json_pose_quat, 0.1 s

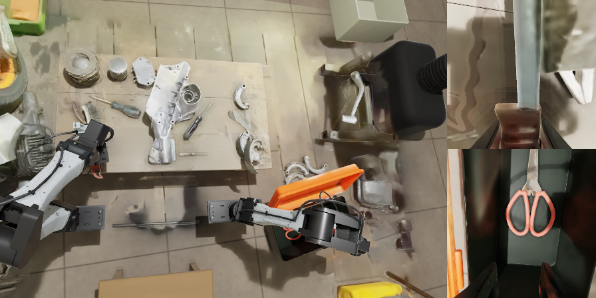R -91 -630 226, 10 -17 -98, -96 -29 -5, 34. L 208 217 270, 18 8 -98, 18 -98 -4, 28. Camera 28 21 1278, 19 -25 -95, -4 -97 24
{"right": {"position": [-0.091, -0.630, 0.226], "rotation": [0.038, 0.798, -0.594, 0.092], "gripper": 0.034}, "left": {"position": [0.208, 0.217, 0.270], "rotation": [0.030, -0.991, -0.090, -0.093], "gripper": 0.028}}

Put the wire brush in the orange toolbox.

{"right": {"position": [-0.057, -0.635, 0.317], "rotation": [0.069, 0.821, -0.556, 0.112]}, "left": {"position": [0.227, 0.210, 0.324], "rotation": [0.018, -0.988, -0.092, -0.119], "gripper": 0.000}}
